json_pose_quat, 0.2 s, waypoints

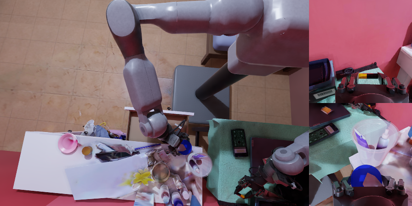R 447 -275 87, 31 56 -77, 87 -49 0, 75. L 651 10 75, 75 -32 -58, -40 -92 0, 48. Camera 359 -438 879, -16 -1 -99, -9 100 0
{"right": {"position": [0.447, -0.275, 0.087], "rotation": [0.173, -0.812, -0.474, -0.294], "gripper": 0.075}, "left": {"position": [0.651, 0.010, 0.075], "rotation": [0.093, 0.871, -0.179, 0.447], "gripper": 0.048}}

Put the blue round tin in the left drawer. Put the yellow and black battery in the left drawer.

{"right": {"position": [0.446, -0.280, 0.092], "rotation": [0.171, -0.812, -0.473, -0.295], "gripper": 0.064}, "left": {"position": [0.652, 0.009, 0.084], "rotation": [0.093, 0.870, -0.179, 0.450], "gripper": 0.036}}
